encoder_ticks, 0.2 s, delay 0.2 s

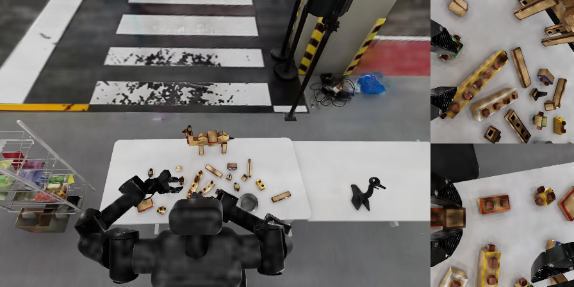R joints -19 -27 59 -111 -2 61 26, 308 32 63, 15 48 -86, 96 -29 1, 31. L joints -32 50 -58 -89 30 18 -27, 455 140 92, 32 -63 -71, -90 -44 -1, 47. Camera -94 -38 1429, 53 -4 -85, -4 -100 2
1830,1745,2718,788,2026,2739,2343,31,1689,2616,1386,1033,2386,2256,1739,47

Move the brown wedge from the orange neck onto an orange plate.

1833,1745,2718,791,2025,2737,2343,16,1690,2615,1386,1034,2386,2255,1737,48
